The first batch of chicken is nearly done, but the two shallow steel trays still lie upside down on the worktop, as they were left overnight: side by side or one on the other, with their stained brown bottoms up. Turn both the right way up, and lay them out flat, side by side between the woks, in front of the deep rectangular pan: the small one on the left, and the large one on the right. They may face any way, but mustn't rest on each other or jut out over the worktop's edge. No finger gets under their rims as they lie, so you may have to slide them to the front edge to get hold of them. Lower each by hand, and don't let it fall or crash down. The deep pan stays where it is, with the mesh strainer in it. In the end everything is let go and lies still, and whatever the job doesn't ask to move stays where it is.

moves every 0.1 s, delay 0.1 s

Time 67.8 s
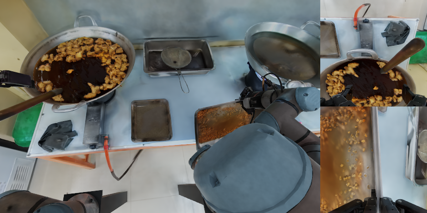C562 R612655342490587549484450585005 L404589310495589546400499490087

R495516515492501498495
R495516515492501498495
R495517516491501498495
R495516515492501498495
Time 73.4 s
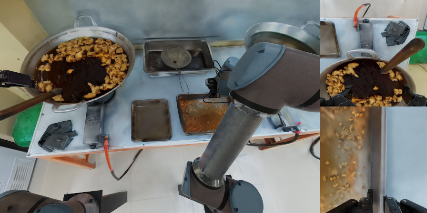C562 R601706381499600503490497599018 L404589310495589546400499490087

R499506502
R499506502
R499505502
R499505502
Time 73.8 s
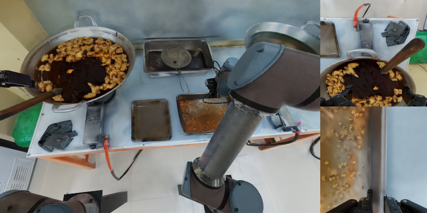C562 R601707381499600503490497599018 L404589310495589546400499490087

R499505502
R499505502
R499505502
R499505502
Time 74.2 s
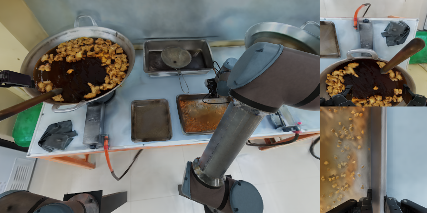C562 R601708381499600503490497599019 L404589310495589546400499490087

R499504501
R499503501
R499503501
R499502501
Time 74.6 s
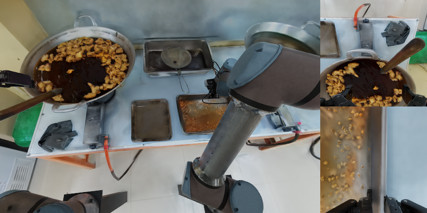C562 R601709381499600503490497599019 L404589310495589546400499490087

R499502501
R498501501
hold
hold
hold
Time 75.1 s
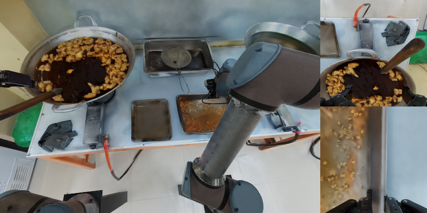C562 R600709382500600504490496599020 L404589310495589546400499490087

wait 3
R500500499500500500524
R501500499500500500524
R501500499500500500524
R501500499500500500524
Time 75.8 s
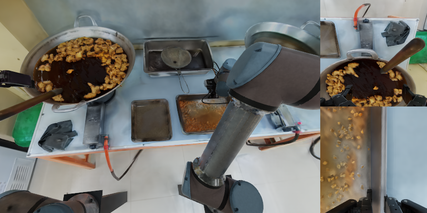C562 R600709382499600504490496599024 L404589310495589546400499490087

R501500500500500499516
hold
hold
hold
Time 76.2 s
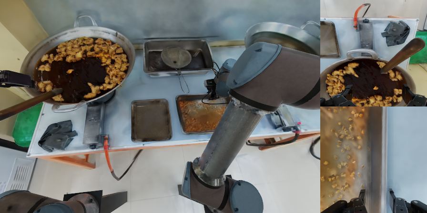C562 R600709381500600504490496599044 L404589310495589546400499490087

hold
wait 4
R500494499
R500488499
R501482498
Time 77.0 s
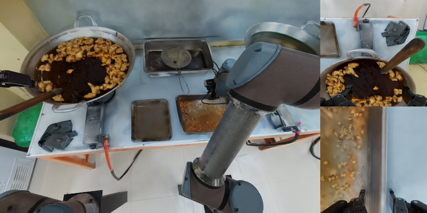C562 R600709381500600504490496599044 L404589310495589546400499490087

R501480499
R501479498
R501478497
R501476497
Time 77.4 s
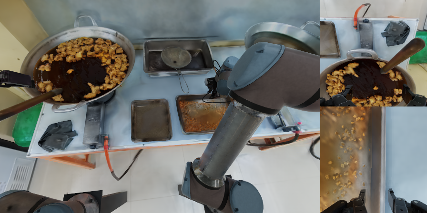C562 R600705381500600504490496599044 L404589310495589546400499490087

R501478497
R501478496
R501478494
R501478493
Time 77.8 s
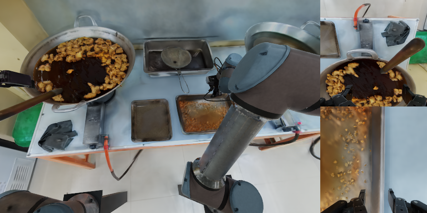C562 R600700381500600504490496599044 L404589310495589546400499490087

R501480493
R501479492
R501479491
R501478490
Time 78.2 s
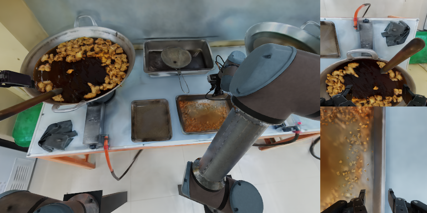C562 R601695379500600504490496599044 L404589310495589546400499490087

R501480490
R501480490
R501480489
R501479489
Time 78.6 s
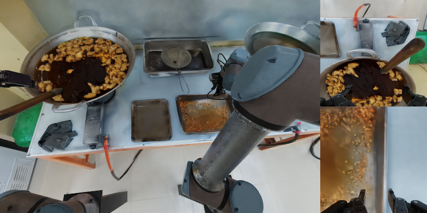C562 R601690377500600504490496599044 L404589310495589546400499490087

R501481490
R501486492
R501491495
R500495497
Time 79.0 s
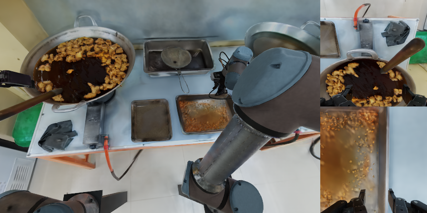C562 R601685375500600504490496599044 L404589310495589546400499490087

R500497498
R500498499
hold
hold
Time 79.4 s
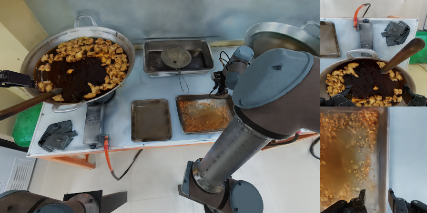C562 R601684374500600504490496599044 L404589310495589546400499490087

hold
hold
hold
hold
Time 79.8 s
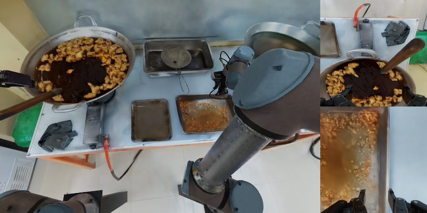C562 R601684374500600504490496599044 L404589310495589546400499490087

hold
hold
hold
hold
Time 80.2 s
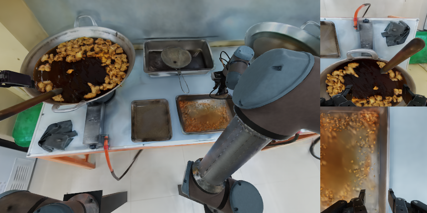C562 R601684374500600504490496599044 L404589310495589546400499490087

hold
hold
hold
hold
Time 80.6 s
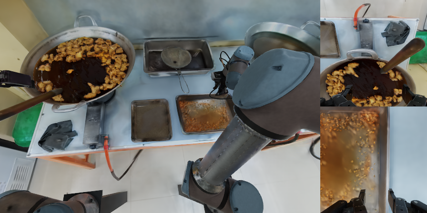C562 R601684374500600504490496599044 L404589310495589546400499490087

done
